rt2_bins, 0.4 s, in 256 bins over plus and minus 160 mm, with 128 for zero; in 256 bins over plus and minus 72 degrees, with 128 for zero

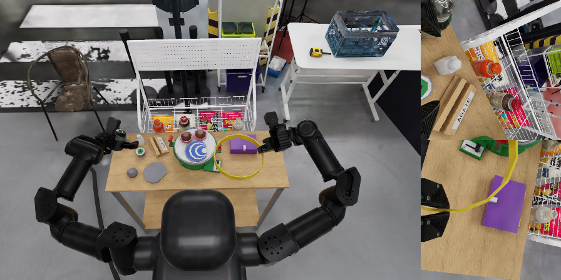R 484 -301 294, 31 13 -94, 23 -97 -5, 4. L 607 358 228, 63 -33 -70, -49 -87 -3, 88. Camera -147 -31 1361, 54 -1 -84, -2 -100 1

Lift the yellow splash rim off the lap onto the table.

0 117 108 101 128 128 128 255 128 93 131 132 133 121 16
